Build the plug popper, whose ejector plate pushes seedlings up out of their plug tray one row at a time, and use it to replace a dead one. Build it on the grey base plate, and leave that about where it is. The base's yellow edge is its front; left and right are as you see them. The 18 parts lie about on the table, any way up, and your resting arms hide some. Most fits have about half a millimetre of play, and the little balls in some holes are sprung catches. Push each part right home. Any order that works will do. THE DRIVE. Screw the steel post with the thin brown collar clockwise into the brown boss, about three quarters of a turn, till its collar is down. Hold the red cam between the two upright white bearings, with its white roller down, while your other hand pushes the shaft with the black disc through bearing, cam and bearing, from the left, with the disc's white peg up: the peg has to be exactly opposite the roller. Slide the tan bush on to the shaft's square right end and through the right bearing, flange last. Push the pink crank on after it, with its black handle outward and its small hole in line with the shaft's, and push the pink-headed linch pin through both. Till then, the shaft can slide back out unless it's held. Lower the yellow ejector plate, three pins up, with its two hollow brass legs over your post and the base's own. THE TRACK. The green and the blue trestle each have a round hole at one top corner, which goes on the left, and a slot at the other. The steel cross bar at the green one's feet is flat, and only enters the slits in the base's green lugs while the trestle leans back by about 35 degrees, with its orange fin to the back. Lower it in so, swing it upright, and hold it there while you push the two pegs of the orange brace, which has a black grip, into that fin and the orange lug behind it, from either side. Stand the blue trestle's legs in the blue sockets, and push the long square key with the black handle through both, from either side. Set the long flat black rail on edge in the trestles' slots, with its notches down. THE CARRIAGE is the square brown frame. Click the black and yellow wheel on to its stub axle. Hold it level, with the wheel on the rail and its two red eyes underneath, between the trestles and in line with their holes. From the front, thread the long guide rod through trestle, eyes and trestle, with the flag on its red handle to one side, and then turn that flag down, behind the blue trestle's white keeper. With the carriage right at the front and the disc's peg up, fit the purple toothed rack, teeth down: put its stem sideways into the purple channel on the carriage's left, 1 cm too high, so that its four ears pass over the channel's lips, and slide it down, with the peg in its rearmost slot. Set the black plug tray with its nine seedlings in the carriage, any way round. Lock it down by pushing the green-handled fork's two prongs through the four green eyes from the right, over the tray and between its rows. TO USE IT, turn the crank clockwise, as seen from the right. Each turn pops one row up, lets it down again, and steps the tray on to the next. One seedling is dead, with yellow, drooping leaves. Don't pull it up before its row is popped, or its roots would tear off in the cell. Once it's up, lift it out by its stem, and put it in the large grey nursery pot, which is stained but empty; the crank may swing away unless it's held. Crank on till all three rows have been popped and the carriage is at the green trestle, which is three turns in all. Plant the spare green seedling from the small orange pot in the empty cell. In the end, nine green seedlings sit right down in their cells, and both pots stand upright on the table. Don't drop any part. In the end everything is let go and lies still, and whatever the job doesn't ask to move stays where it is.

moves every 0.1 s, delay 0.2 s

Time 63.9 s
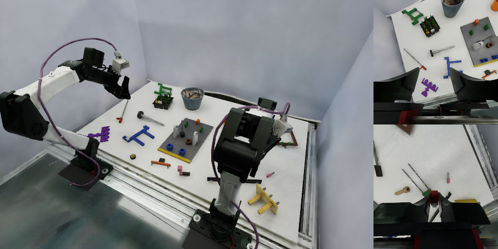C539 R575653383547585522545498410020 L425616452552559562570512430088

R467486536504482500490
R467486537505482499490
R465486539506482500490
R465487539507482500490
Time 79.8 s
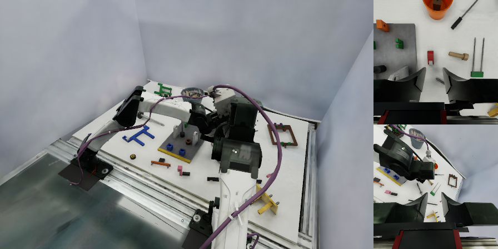C539 R536600369507531595590456508039 L533659413537570561587496451050

R501495504 L496499509503497501500
R501496504 L496499509503497501500
R501496504 L496499509503498502500
R501495504 L496499509503498502500
R502496504 L496499508503498501500
R502496504 L497499506503498501500
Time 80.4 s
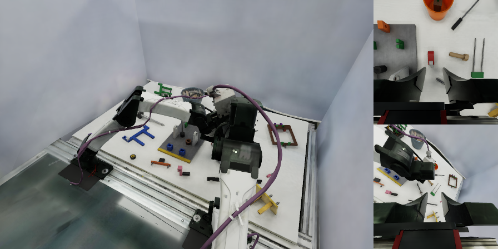C539 R536600369507531595590456508039 L533659413537569562588497452050

R501496504 L497499505502498501500
R501496504 L497500505
R501496504 L497500504
R502496504 L497500504
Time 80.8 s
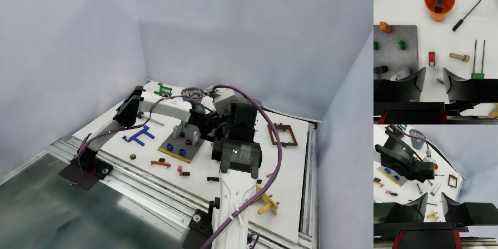C539 R536600369507531595590456508039 L533659414536569563588497452050

R502496504 L497500504
R502496504 L497500504
R501496504 L497500504
R501496504 L497500504
R501496504 L497500503
R502496503 L498500503
R502496504 L498500502
R502496504
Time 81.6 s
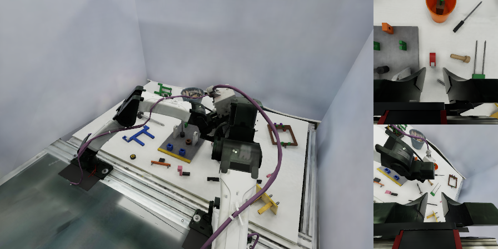C539 R536600369507531595590456508039 L532659415535568564588498453050

R501496504
R501496504
R501496504
R502496504 L503506503
R502496503 L506512507501501499500
R502496503 L506517510
R501496504 L506518510501501500500
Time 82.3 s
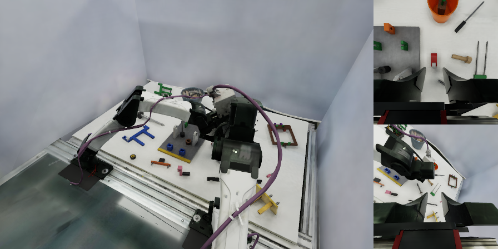C539 R536600369507531595590456508039 L532659416534568564589499454050

R501496504 L504517507
R501496504 L504515504
R502496504 L505513503
R502496503 L505510503
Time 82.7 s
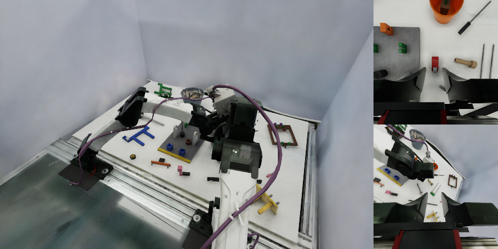C539 R536600369507531595590456508039 L532664419533568565589499455050

R502496504 L504511504
R501496504 L502513504
R501496504 L501514503500501502500
R501496504 L501513501
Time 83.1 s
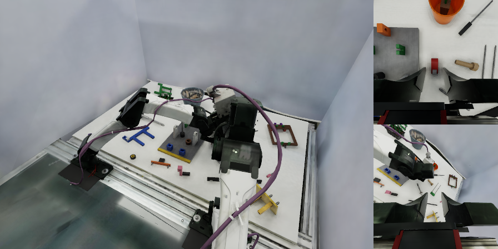C539 R536600369507531595590456508039 L533665420534567566589499455050

R502496503 L501510500
R502496503 L502504499
R502496504 L503498499
R501496504 L503497499
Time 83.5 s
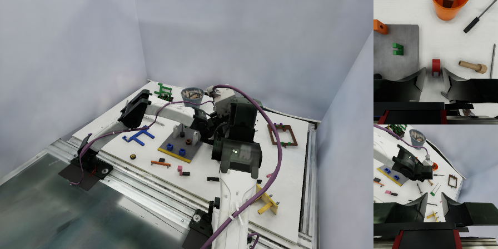C539 R536600369507531595590456508039 L533669421532568566589501455050

R501496504 L504497499
R501496504 L503497499
R502496503 L503497499
R502496503 L503497499
R502496504 L503497499
R501496504 L503497499
R501496504 L503497499
R501496504 L503497499
R502496503 L503498499
R502496503 L503498499
R502496504 L503498499
R501496504 L503498499
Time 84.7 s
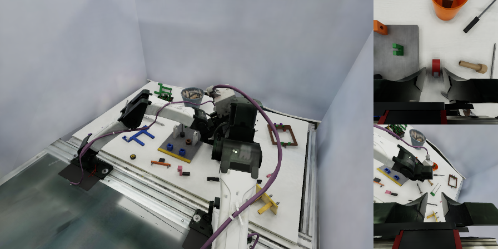C539 R536600369507531595590456508039 L533669421532568566589502455050

R501496504 L503498499
R501496504 L503498499
R502496503 L503498499
R502496503 L503498499
R502496504 L503498499
R501496504 L502499499
R501496504
R501496504
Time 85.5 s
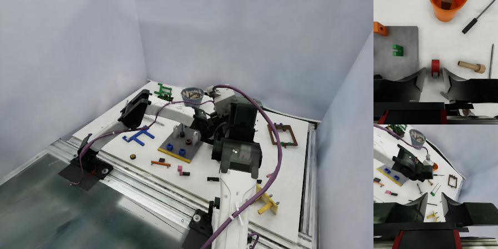C539 R536600369507531595590456508039 L533669421533568566589501454050

R502496504
R502496503
R502496503
R501496504
R501496504
R501496504
R502496503
R502496503
R502496503
R501496504
R501496504
R502496503
R501497503
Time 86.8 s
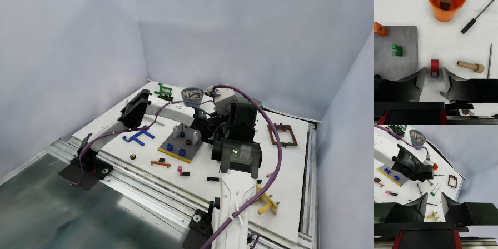C539 R536600369507531595590456508039 L534669420533568565589501454050

R501497503
R501497503
R501497503
R501497503
R501497503
R502497503
R501497503
R501497503
R501497503
R501497503 L499500500500500500460
R501497503 L499500500500500500460
R501497503 L499501500500500500461
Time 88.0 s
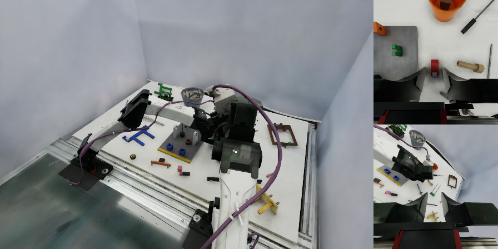C539 R536600369507530595590456508039 L534669420533568565589501454045

R501497503 L499501500500500500481
R501497503 L499501500500500500481
R501498503 L498501500500500500481
R501498502 L498501500
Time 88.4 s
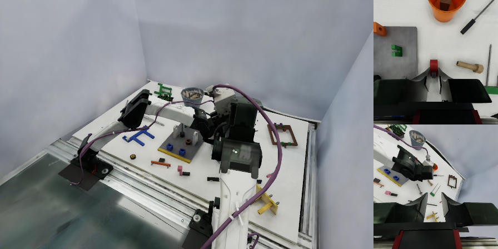C539 R536599369507530595590456508039 L534669421534568565589500454020

R501498502 L498501500
R501499502 L497501499
R501499502 L497501499
R501499502 L497501500
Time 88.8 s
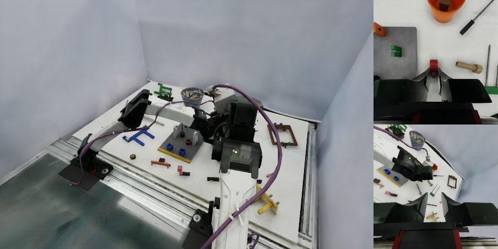C539 R536599369507530595589456507039 L534669421534568565589499454020

R501499502 L497501500
R501499502 L497501500
R501499502 L497501499
R501499502 L497501499
L497501500
L497501500
L497501499
L497501499
L497501499
L497501499
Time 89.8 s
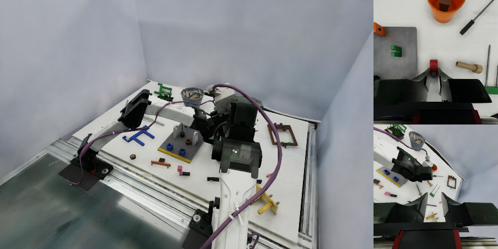C539 R536599369507529595589456507039 L534669421534568565589499454020

L497501500
L497501500
L497501500
L497486498500502502490
L497471497500504503490
L497460496501505503490
L502446495502507500490
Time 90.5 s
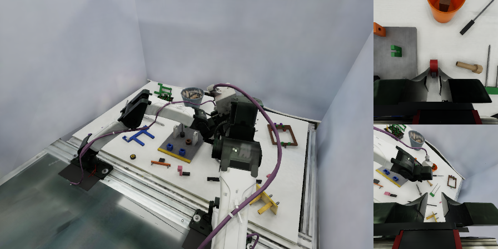C539 R537599370507530595590456507039 L534669421534568565589500454020

L507435494503509496490
L510426493504510492490
L511429495503509491490
L510426494505510490490
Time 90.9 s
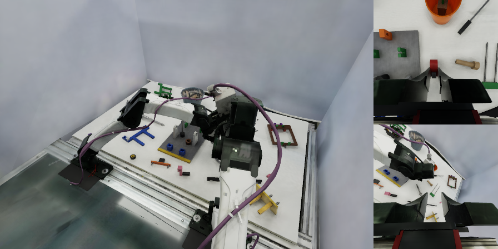C539 R536599370507530595590456507039 L534663420534569564586504450020

L508427493506512489490
L505427491507514489490
R497498500501499502500 L501425490508515488490
R494497501502498504500 L501423489509516487490
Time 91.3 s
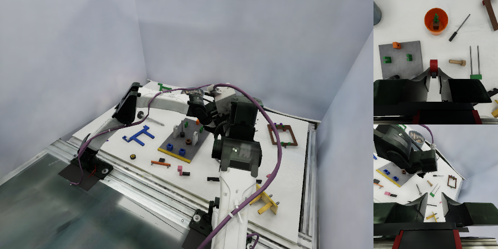C539 R536599370507530595590456507039 L535649420543565563582501443020

R491496502502497506500 L499425489509516487490
R492496502502497506500 L501437490508513488490
R486491508502494508516 L498440490509513488490
R481485513502491511516 L494441490510513488490
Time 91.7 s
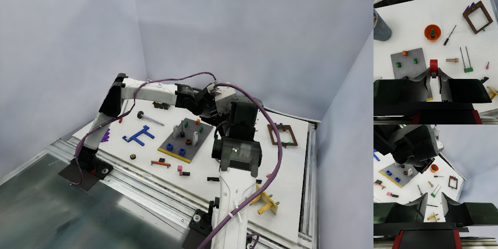C539 R535599370505529596591458508039 L532633418555557561575500433020

R475480519501488513512 L489439489511514489490
R479483516501490511500 L494442490509512488490
R476484516501489512500 L493437490510512486490
R473484515500489514500 L489439490511512486490
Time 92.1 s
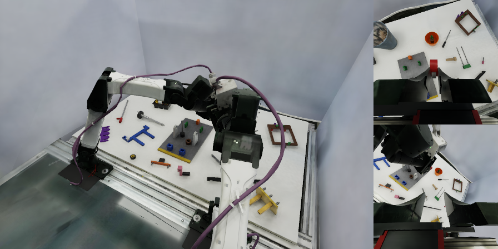C539 R532596374497529596593466513055 L528623417563550559567502426020

R470481516500487515500 L483443488513513487490
R468479518499487516500 L479439488514513486490
R468482518499487517500 L477435488516514484490
R469483515499487516500 L478437489515513484490
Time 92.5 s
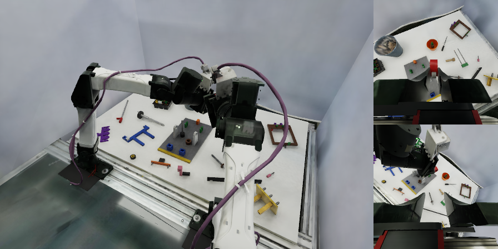C539 R526592379484528595595478522055 L523613416572541557560505420020

R469482515498487516500 L475440489517512484490
R468481514498486516500 L473443489517512484490
R468481513498486515500 L474450489517511485490
R467483512496486516500 L471451489518510485490
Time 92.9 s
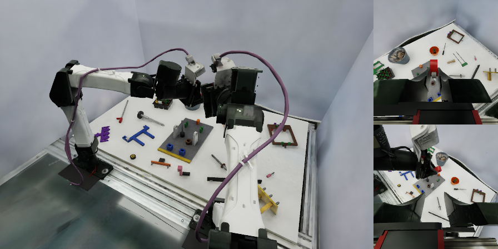C539 R519588385471528592594492532055 L513601414580526554553510416020

R466483511495486516500 L469450489519509484490
R468484510496487515500 L471455489517509485490
R467484509495486515500 L467456490518508484490
R466484508495486516500 L465456491519507483490
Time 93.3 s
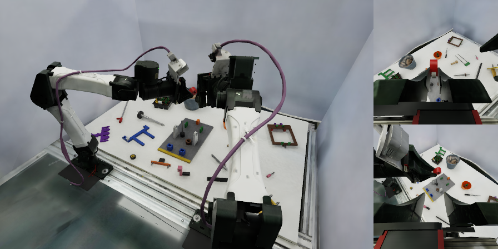C539 R511585392457528586590508543055 L503594413585512551548519414020

R468484508495487514500 L468463491518506485490
R467485508494486514500 L465463490519506485490
R467486507492485514500 L464462489520506484490
R470486506493487513500 L466468489518505486490
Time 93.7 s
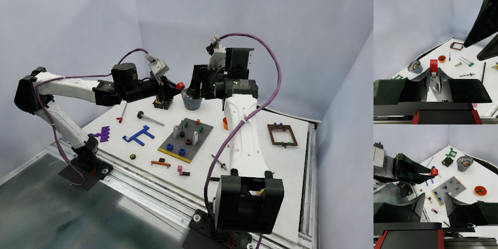C539 R504583396444525579583522551055 L491588412588497548547528416020

R468487506492486514500 L464475489516504486490
R467489504491485514500 L464481490514504487490
R470488502492486513500 L469489491511504490490
R469489503491485513500 L482489493508503493490
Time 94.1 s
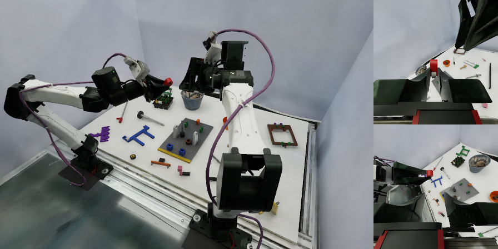C539 R497580401433524571574536557055 L480584411588482544548535420020

R469490502491486512500 L495486494505503494490
R470489501491486511500 L504490495504503497490
R474492501492488509500 L505494494503503498490
R479494500494490507500 L505494494502503498490
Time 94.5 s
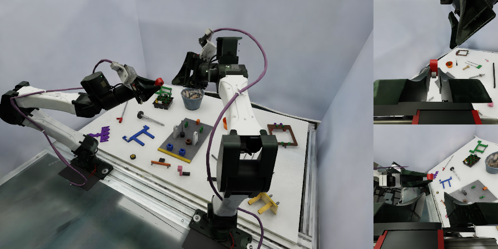C539 R490578404423521561562549561055 L473584411587475543549538422020

R482496499495492505500 L504493494502503497490
R484497499496493504500 L503493495502503497490
R485497499497493503500 L503492495502503497490
R486497500497493502500 L503493495502503498490
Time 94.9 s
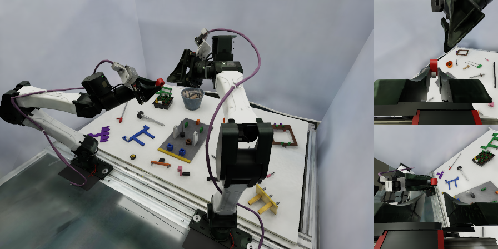C539 R485578407418519554554557562055 L473584411587475542549539422020

R489499497498496501500 L503493494502503498490
R491501495498498500500 L503493494502503498490
R493502492 L503493494502503498490
R494501492 L503493495502503497490
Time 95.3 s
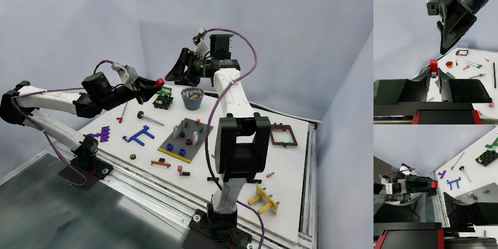C539 R483578409416519551551559562055 L473584411587475542549539422020

R494501492 L503493495502503497490
R494501492 L502493495501503498490
R494501492 L502494496501502498490
R494501492 L502495496
